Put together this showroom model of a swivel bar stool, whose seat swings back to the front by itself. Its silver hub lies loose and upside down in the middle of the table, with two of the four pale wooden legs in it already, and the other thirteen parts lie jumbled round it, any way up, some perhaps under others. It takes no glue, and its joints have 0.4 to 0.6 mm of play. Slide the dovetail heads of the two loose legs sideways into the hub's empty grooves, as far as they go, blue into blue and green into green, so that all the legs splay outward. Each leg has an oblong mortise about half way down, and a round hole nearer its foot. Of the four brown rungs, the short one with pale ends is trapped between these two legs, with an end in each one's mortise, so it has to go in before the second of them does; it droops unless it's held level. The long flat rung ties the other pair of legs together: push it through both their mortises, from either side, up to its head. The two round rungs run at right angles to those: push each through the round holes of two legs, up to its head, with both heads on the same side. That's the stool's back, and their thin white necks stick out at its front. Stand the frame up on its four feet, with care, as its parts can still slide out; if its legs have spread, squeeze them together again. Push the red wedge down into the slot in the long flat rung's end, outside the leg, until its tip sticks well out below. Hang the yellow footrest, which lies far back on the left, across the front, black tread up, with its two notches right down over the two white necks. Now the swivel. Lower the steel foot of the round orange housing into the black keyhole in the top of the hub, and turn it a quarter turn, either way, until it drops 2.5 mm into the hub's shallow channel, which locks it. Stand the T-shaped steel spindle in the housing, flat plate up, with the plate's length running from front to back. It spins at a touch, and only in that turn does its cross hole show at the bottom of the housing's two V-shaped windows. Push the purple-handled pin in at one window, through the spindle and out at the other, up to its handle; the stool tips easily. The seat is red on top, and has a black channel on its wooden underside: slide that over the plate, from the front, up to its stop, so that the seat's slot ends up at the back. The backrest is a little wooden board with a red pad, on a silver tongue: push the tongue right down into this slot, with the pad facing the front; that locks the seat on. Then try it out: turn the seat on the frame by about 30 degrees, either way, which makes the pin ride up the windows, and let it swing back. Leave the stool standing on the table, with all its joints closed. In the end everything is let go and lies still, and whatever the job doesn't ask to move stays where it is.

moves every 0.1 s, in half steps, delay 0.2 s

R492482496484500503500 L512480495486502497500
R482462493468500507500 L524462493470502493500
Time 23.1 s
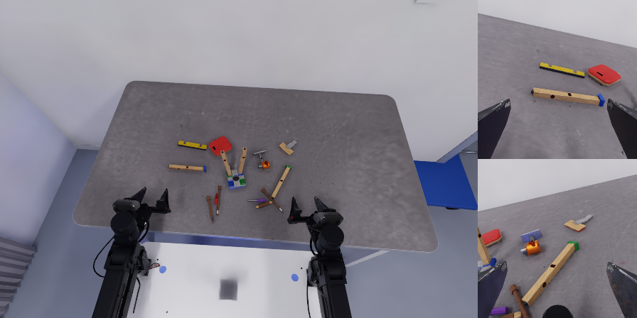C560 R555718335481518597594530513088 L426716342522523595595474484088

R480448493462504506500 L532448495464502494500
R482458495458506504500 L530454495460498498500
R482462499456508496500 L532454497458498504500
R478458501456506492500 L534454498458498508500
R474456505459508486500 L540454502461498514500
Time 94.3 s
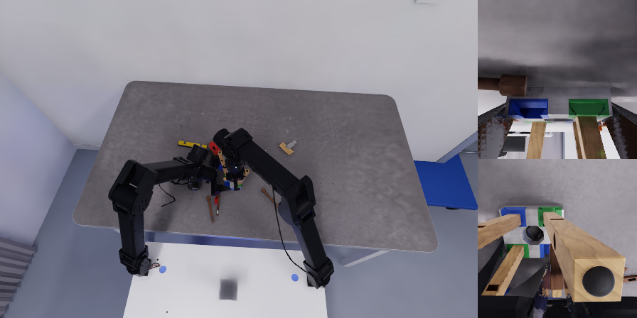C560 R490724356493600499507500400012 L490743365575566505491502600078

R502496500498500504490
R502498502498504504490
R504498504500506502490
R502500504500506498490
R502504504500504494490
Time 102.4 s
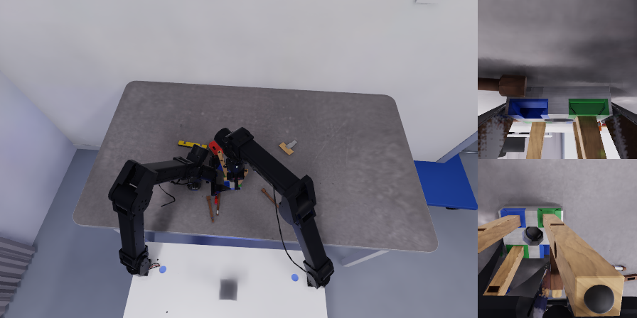C560 R491724356492600498506499400012 L489743365574567505491502600078

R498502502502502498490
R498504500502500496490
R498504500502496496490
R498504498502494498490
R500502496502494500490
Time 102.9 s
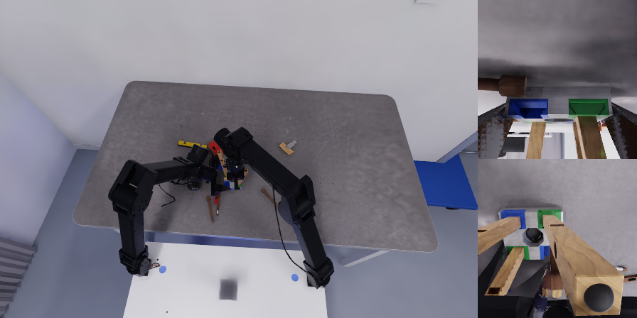C560 R491724356494600498506499400012 L489743365574567505491502600078

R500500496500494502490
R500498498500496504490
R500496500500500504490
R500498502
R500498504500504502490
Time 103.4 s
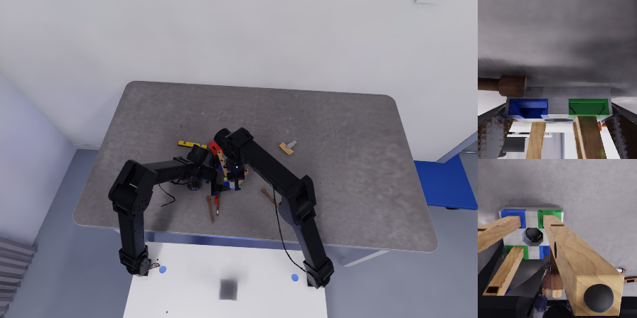C560 R491724356493600499507499400012 L489743365574567505491502600078

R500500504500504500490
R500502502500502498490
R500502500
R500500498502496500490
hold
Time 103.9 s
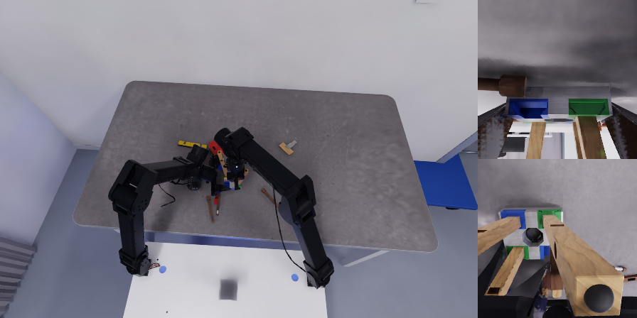C560 R491724356493600498506499400012 L489743365574567505491502600078

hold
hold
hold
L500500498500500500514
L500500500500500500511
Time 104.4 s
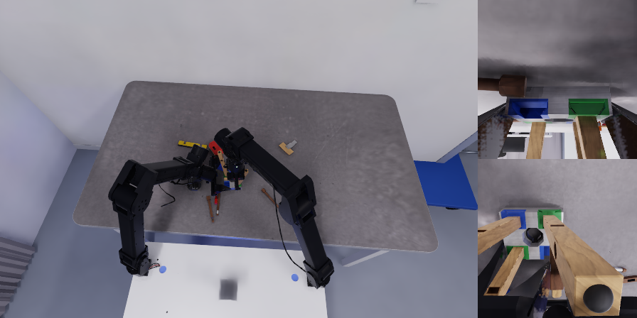C560 R491724356493600499507499400012 L489743365574567505491502600078

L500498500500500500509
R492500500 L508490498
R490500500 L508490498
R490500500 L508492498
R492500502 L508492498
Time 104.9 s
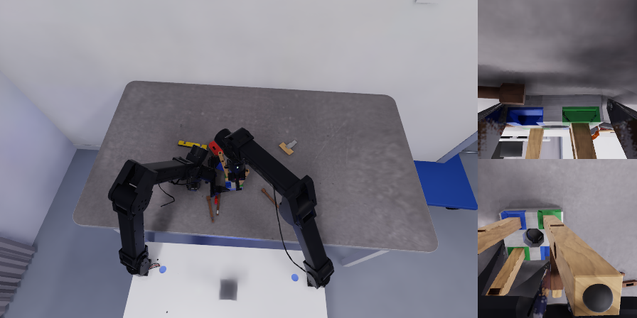C560 R492724356495600499507499400012 L488744365573568506490502599087

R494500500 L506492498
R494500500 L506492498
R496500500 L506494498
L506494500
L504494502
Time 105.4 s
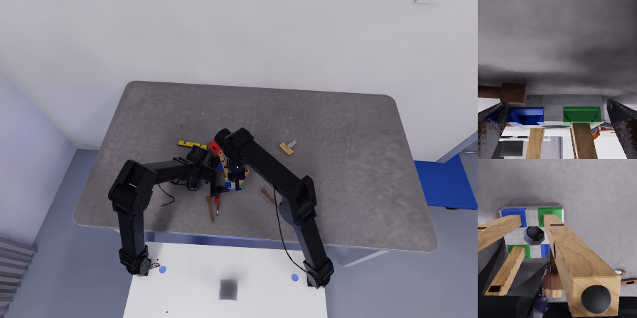C560 R491724356494600499507499400012 L488744365573568506490502600087

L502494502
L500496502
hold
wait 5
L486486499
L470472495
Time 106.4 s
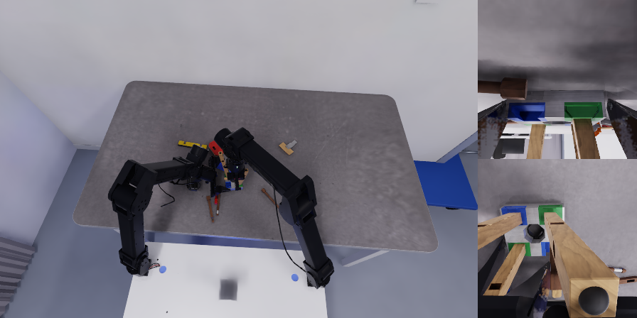C560 R491724356493600499507499400012 L489743365574567505491502600087

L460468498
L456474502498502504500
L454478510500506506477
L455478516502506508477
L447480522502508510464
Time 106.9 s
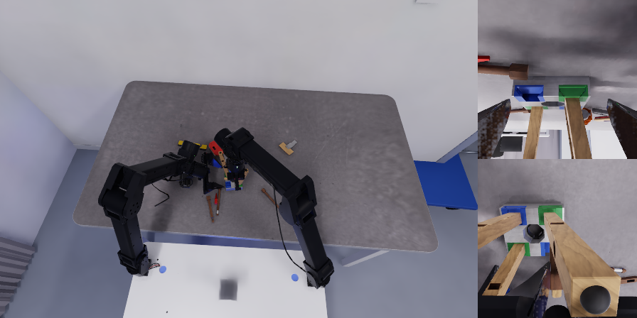C560 R491724356493600499507499400012 L481736367574567506490502599082

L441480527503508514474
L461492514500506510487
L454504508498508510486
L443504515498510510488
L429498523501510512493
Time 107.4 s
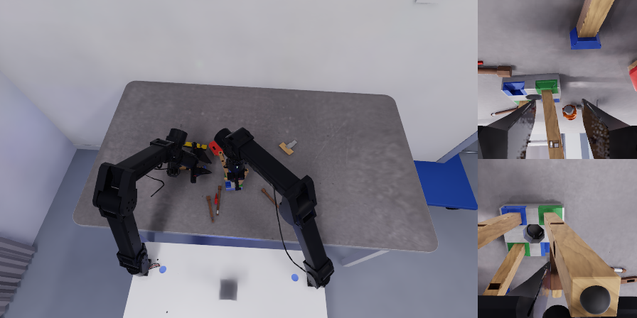C560 R491724356493600499507499400012 L470730373570571506494498600038

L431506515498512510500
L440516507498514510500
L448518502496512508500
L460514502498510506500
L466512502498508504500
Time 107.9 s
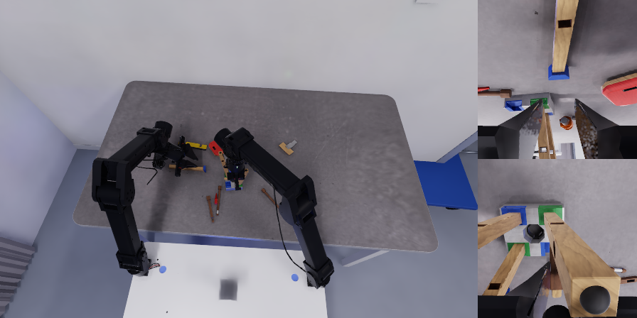C560 R491724356493600499507499400012 L455730378566575502500497600029

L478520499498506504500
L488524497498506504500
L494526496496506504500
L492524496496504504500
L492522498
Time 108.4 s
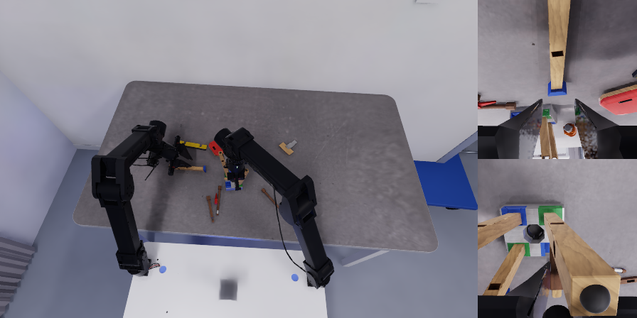C560 R491724356493600499507499400012 L450732379565576499505497600029

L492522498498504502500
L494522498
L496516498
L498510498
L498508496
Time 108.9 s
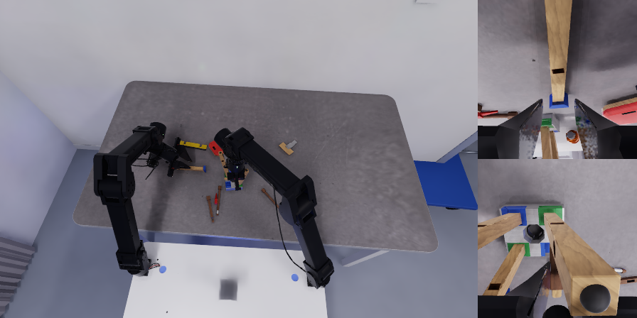C560 R491724356493600499507499400012 L449736379564577498507498600029

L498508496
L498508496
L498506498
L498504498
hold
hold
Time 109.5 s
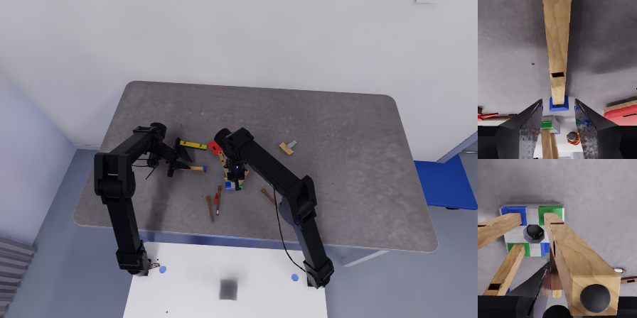C560 R491724356493600499507499400012 L449737379564577497507498600029

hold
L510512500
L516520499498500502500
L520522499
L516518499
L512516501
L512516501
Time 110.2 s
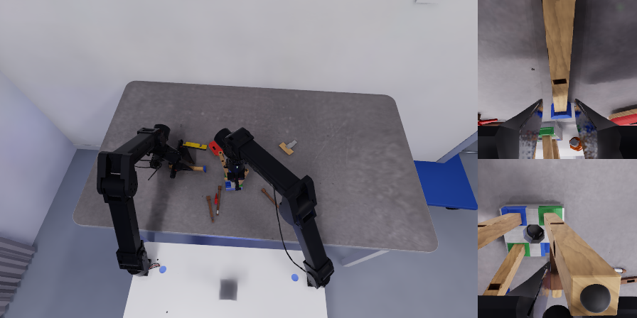C560 R491724356493600499507499400012 L451740379563578496508499600029

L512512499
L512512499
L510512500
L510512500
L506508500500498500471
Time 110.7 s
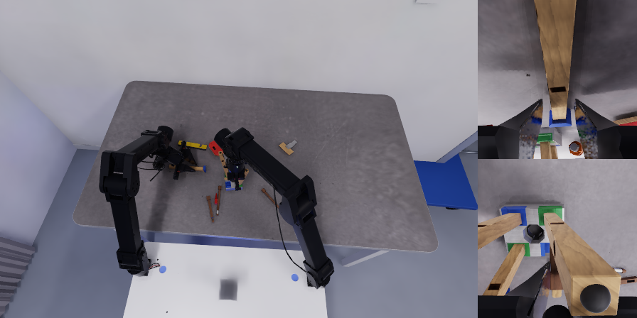C560 R491724356493600499507499400012 L453743379563578496508499600029

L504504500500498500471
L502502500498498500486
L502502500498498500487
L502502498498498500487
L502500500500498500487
